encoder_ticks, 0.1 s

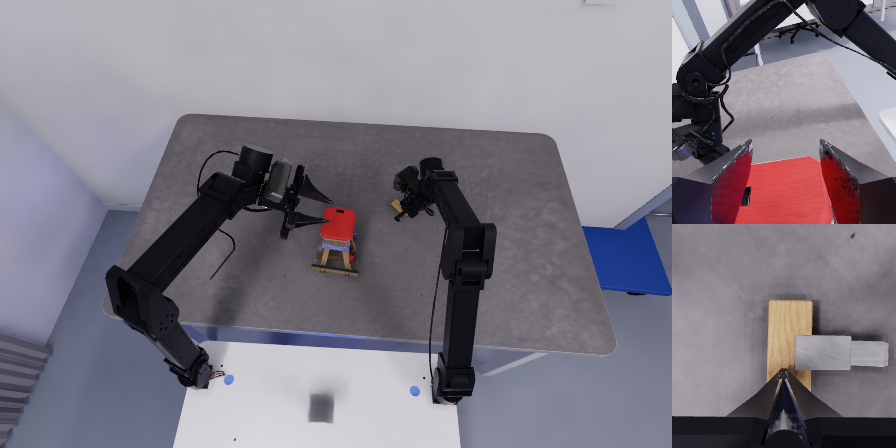R joints 4 132 108 -49 -15 -38, 507 -225 23, 25 27 -93, 69 -72 -3, 0. L joints -21 97 91 -39 64 55, 316 4 299, -7 -95 -31, -97 13 -19, 44. Camera -108 -41 973, 50 3 -86, 5 -100 0
2091,3550,3273,1494,1881,1620,0,1804,3156,3084,1603,2773,2670,44

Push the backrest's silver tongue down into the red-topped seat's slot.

2092,3549,3266,1500,1881,1621,40,1804,3156,3084,1603,2773,2670,43
